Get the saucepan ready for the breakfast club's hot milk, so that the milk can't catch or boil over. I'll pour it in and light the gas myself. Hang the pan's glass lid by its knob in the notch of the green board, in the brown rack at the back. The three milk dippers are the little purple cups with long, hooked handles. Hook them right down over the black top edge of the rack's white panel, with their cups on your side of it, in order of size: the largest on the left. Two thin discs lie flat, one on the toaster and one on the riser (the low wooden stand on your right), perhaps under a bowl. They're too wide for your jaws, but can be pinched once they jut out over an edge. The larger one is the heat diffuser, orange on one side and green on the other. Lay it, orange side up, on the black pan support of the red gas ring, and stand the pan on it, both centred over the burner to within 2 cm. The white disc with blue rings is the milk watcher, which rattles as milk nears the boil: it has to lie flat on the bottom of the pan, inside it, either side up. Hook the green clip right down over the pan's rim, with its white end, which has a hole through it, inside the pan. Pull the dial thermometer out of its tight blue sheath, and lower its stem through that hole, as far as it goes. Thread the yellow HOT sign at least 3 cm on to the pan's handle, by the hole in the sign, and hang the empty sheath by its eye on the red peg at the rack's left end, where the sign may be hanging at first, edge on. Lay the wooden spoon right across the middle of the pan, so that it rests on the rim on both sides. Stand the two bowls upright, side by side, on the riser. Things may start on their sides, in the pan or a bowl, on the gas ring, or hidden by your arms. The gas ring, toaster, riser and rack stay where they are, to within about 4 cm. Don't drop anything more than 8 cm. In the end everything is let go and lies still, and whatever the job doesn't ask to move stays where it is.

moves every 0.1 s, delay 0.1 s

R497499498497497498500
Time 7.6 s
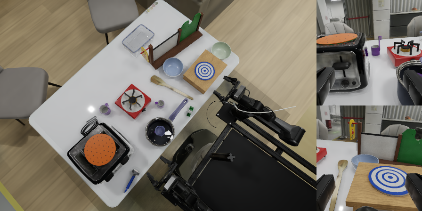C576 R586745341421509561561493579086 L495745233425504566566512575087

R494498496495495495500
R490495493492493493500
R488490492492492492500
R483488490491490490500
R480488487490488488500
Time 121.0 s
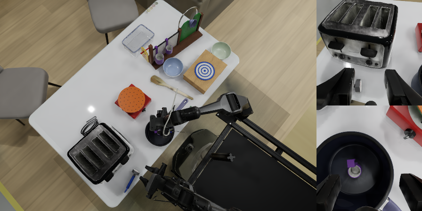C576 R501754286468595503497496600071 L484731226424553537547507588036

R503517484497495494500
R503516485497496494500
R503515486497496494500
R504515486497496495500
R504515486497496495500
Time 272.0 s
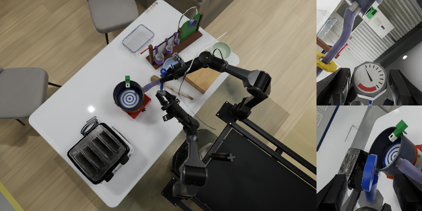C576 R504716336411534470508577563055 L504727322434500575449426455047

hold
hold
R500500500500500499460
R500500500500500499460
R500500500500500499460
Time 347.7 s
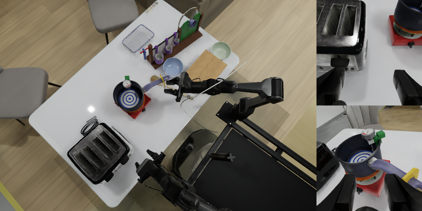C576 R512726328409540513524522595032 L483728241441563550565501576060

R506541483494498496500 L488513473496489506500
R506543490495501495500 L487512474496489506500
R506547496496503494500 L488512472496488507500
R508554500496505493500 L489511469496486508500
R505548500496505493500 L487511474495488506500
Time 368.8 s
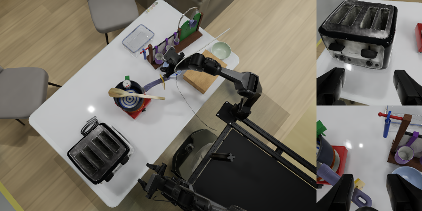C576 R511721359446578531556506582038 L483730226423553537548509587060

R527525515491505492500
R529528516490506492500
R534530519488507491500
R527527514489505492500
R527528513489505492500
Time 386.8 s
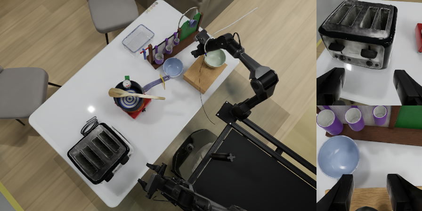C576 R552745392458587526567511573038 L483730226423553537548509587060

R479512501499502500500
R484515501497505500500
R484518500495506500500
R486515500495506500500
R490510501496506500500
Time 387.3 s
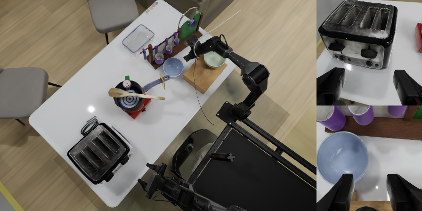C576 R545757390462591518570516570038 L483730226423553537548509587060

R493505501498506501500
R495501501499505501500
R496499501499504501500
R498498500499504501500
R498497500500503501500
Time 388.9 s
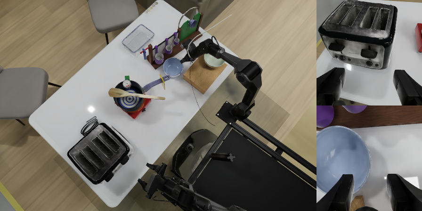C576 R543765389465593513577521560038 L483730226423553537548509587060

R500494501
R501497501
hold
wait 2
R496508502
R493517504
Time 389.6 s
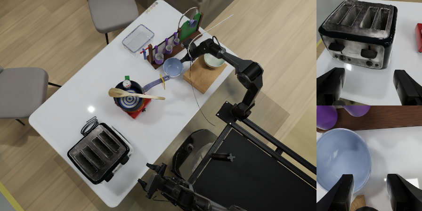C576 R543764389464592515577520560038 L483730226423553537548509587060

R489525506
R489530506
R491525504
R492520503
R493517502
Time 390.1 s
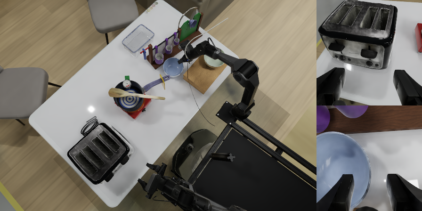C576 R540772392465592515578520560038 L483730226423553537548509587060

R493514502
R494513501
R494511501
R494510501
R493509501
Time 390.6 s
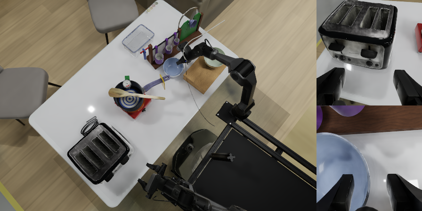C576 R539777392465593515578519560038 L483730226423553537548509587060

R494506500
R495504500
R496501500
R496501500
R497502500
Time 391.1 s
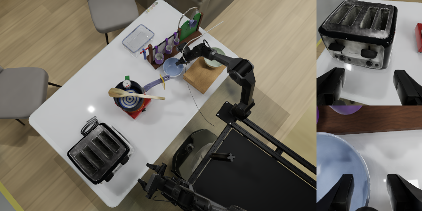C576 R538779393466593515578519560038 L483730226423553537548509587060

R497502500
R497502499
R497503499
R497503499
R498503499
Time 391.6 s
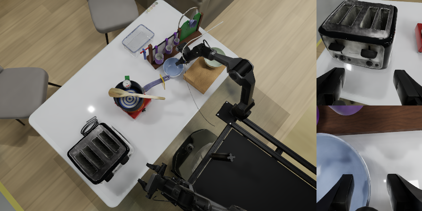C576 R538779393465592515578519560038 L483730226423553537548509587060

R498502499
R498502499
R499502499
R499502499
hold
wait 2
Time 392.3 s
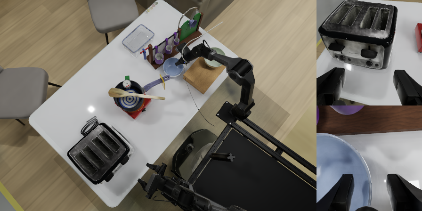C576 R537780393465592515577520560038 L483730226423553537548509587060

hold
hold
R500500500500500500462
R500500500500500500462
R500500500500500500477
hold
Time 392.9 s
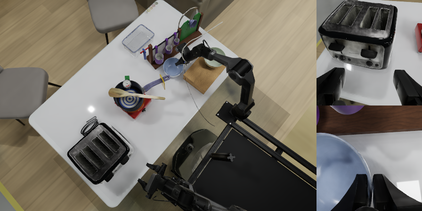C576 R537780392465592515577520560003 L483730226423553537548509587060

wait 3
R500489500
R500478500
R500468500500501501498
R499461500501501502498
R500457500502502503498
R502457499502503503498
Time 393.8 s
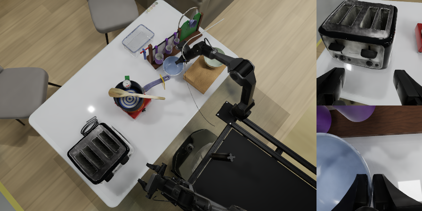C576 R536773392464592514577521560003 L483730226423553537548509587060

R506454497501504504498
R508451495501505504498
R518445493501509503498
R527441492500513501498
R534452486500513498498
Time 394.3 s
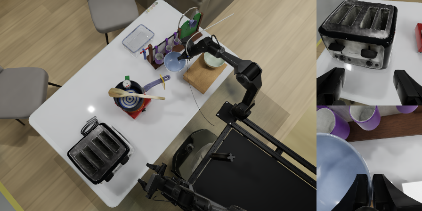C576 R540754389461590517581525554003 L483730226423553537548509587060

R537466482500511496498
R538478478499509494498
R536488473498507494498
R533491469498505495498
R531493467499504496498
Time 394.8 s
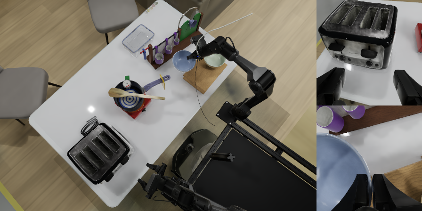C576 R553742379467592521587521544003 L483730226423553537548509587060

R523496476500503497498
R525501479500505498498
R529506479499506498498
R532508479499507498498
R526506485500506499498
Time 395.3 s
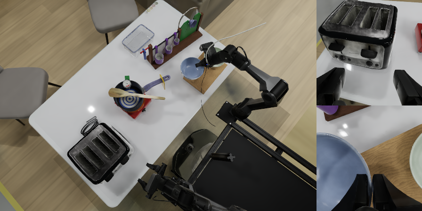C576 R564741366468593521589521540003 L483730226423553537548509587060

R523508493501507499498
R520510500501508498498
R518512504501508498498
R516512505501508498498
R513511506501507498498
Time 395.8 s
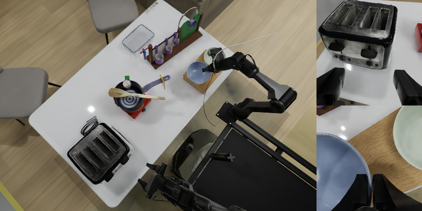C576 R572742361469592524592522534003 L483730226423553537548509587060

R511509506501506498498
R510509507501505497498
R510509507500505497498
R510509507500505497498
R508509507500504497498
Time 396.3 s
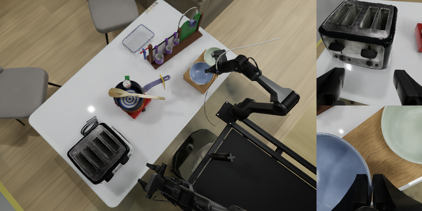C576 R576744360471592526593522529003 L483730226423553537548509587060

R506508507500503497498
R503507508501503497498
R502506509501503498498
R502506509500502498498
R501506508
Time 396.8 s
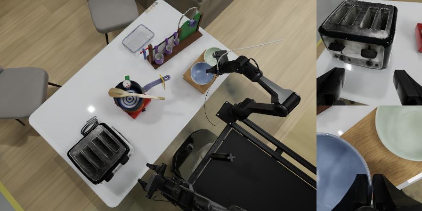C576 R577744361471592527594522527003 L483730226423553537548509587060

R501506506
R500504505
R500502503
R500500502
hold
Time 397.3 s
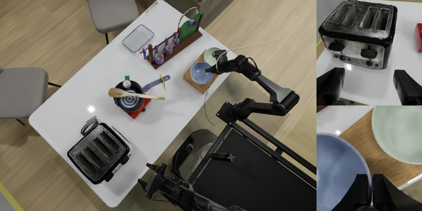C576 R577746362473593526594520526003 L483730226423553537548509587060

hold
hold
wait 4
R501510501501501499498
R501517503
R501520503
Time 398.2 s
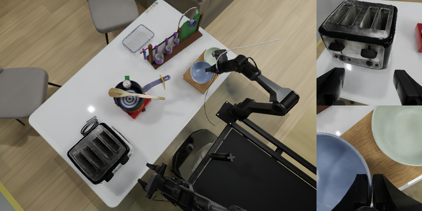C576 R577747363473592528595519526003 L483730226423553537548509587060

R501520502
R501517501
R501515501
R501514500
R501513500
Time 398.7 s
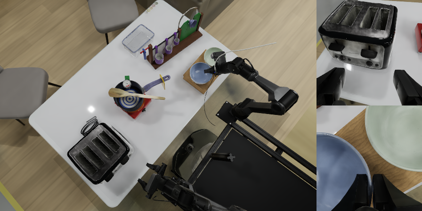C576 R578753364474592528595519525003 L483730226423553537548509587060

R500513499
R500512499
R500510498
R500507498
R500505498
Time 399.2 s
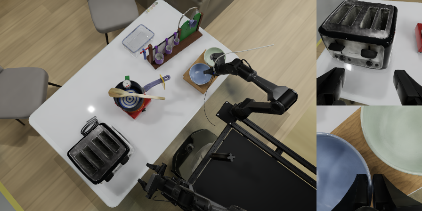C576 R578756364474592529595519525003 L483730226423553537548509587060

R500504498
R500503497
R500503497
R500503498
R499502498
hold
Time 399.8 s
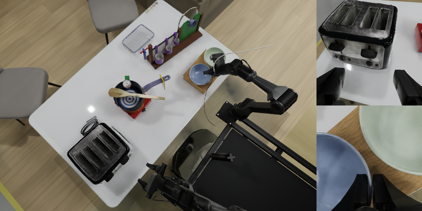C576 R578757364474592528595519525003 L483730226423553537548509587060

hold
hold
R500500499500501500528
R500500499500501500528
R501500500500501500520
hold
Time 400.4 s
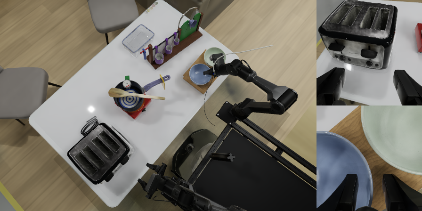C576 R578757364474592528595519526029 L483730226423553537548509587060

hold
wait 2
R505492497
R508485494499500498500
R511478491
R511473491
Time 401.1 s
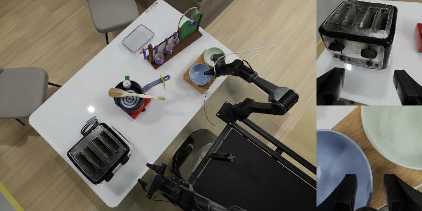C576 R579754362474593528595519525030 L483730226423553537548509587060

R511471489502497499500
R511471487505494500500
R510475487509489501500
R507479488513485501500
R505484490516484501500
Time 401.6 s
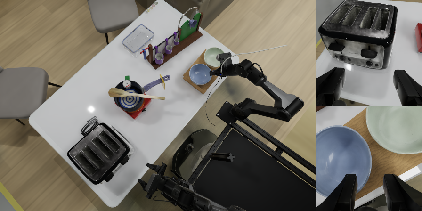C576 R582743358471590532593519532030 L483730226423553537548509587060

R503488491516484502500
R501488493518484503500
R500487495519484503500
R499485494520484503500
R499484493520484504500
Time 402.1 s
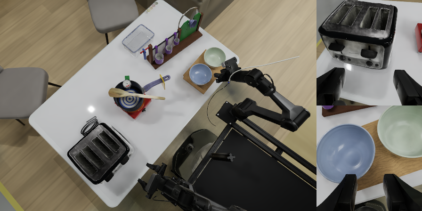C576 R585738354459579546582511555030 L483730226423553537548509587060

R499483493521485504500
R499482492522486505500
R500481493522487505500
R500481492522488505500
R497485496516491504500
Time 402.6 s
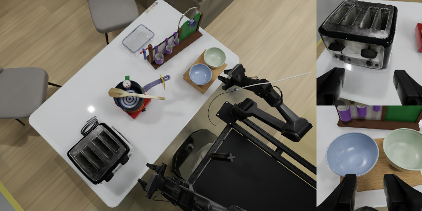C576 R588732349445561557570496572030 L483730226423553537548509587060

R495490501509495503500
R494493505504498503500
R494494505502499502500
R494494505
R494494505
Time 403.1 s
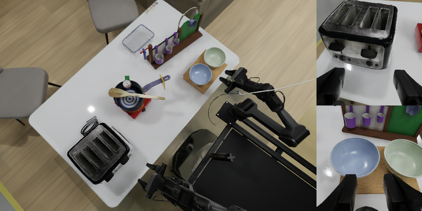C576 R588731348442557559567491574030 L483730226423553537548509587060

R495495504
R496496503
R497497502
R498497501
R499498501
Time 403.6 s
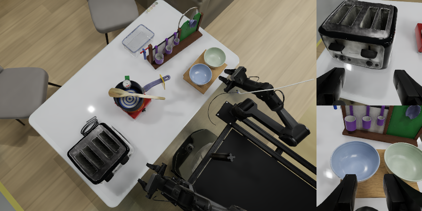C576 R586730349441555559567492574030 L483730226423553537548509587060

hold
hold
hold
hold
hold
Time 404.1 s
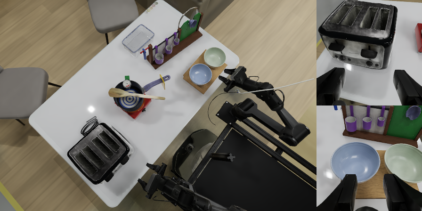C576 R586729349441555559566492574030 L483730226423553537548509587060

hold
hold
hold
hold
hold
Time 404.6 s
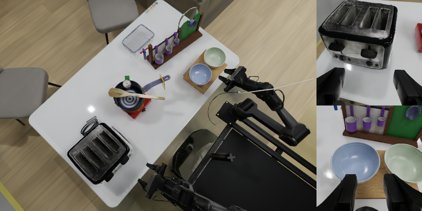C576 R586729349441555559566492574030 L483730226423553537548509587060

hold
hold
hold
hold
hold
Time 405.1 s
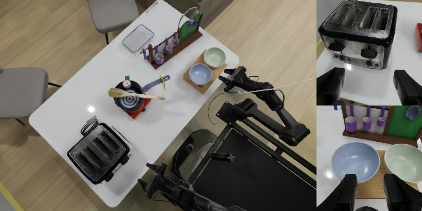C576 R586729349441555559566492574030 L483730226423553537548509587060

done
